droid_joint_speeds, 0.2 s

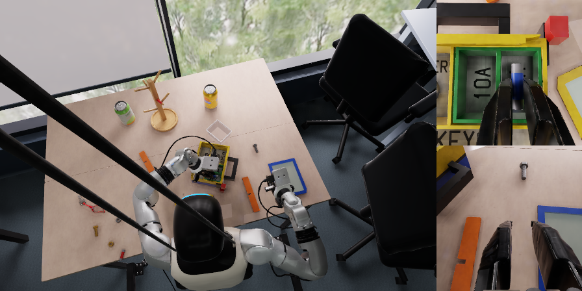R joints 27 -58 -39 -38 70 44 3, 244 -253 100, 82 18 -54, 21 -98 -1, 18. L joints -84 31 -70 20 -30 28 -64, 288 -36 66, -18 -55 -82, -95 30 1, 9. Camera -87 -39 1041, 46 -3 -89, -11 -99 -2

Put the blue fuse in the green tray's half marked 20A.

[0.00, 0.00, 0.00, 0.00, 0.00, 0.00, 0.00, 0.78, 0.00, -0.01, 0.00, 0.02, 0.00, -0.01, -0.02, 0.75]
